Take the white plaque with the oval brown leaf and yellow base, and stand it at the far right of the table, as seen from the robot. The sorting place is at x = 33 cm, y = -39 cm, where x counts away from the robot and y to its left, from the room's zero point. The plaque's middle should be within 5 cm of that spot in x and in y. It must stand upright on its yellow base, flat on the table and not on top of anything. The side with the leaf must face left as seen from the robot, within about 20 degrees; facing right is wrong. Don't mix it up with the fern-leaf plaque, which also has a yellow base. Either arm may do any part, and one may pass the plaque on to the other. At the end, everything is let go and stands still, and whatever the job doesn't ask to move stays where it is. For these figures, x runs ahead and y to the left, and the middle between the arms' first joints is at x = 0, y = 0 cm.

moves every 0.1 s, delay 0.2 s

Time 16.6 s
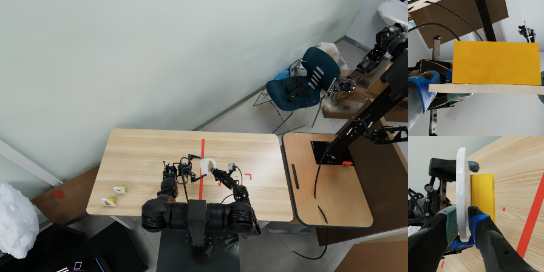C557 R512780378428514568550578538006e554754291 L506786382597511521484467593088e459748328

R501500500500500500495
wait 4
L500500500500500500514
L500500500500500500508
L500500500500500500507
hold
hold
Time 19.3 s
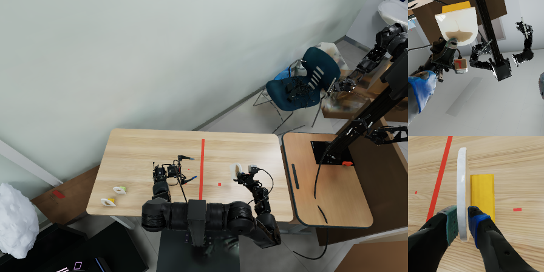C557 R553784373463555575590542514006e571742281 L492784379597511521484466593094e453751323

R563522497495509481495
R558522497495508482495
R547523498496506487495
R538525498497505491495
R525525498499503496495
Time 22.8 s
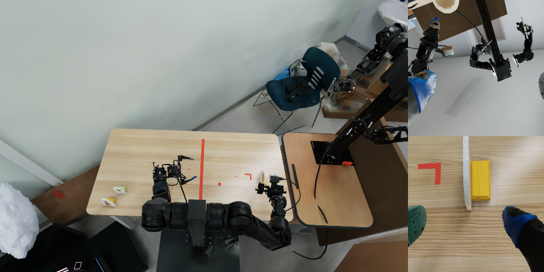C557 R593792360499570571600506495077e577733277 L492784379597511521484467593094e453751323

R498490497500500500510
R500496499
hold
hold
hold
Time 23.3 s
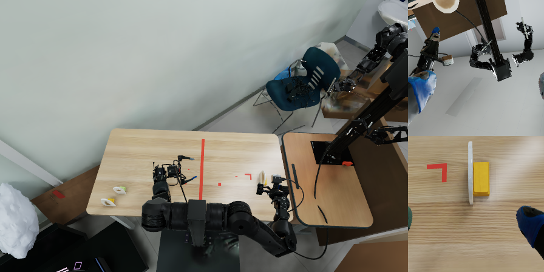C557 R593787358500570571600505495094e578728273 L492784379597511521484467593094e453751323

hold
hold
hold
hold
hold
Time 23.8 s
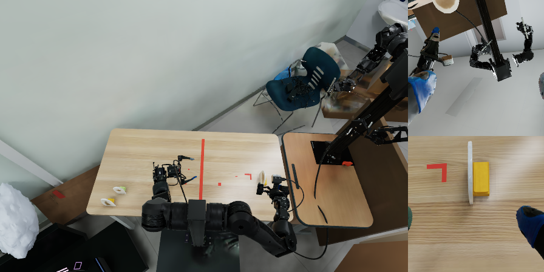C557 R593787358500570571600506495094e578728273 L492784379597511521484467593094e453751323

hold
hold
hold
hold
hold
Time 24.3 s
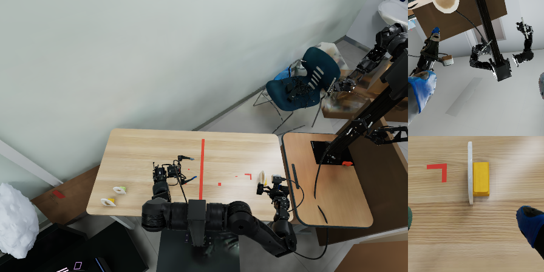C557 R593787358500570571600506495094e578728273 L492784379597511521484467593094e453751323

hold
hold
hold
hold
hold
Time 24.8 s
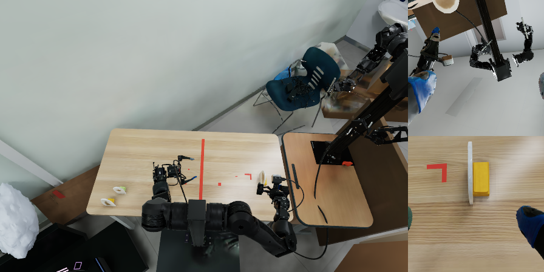C557 R593787358500570571600506495094e578728273 L492784379597511521484467593094e453751323

done
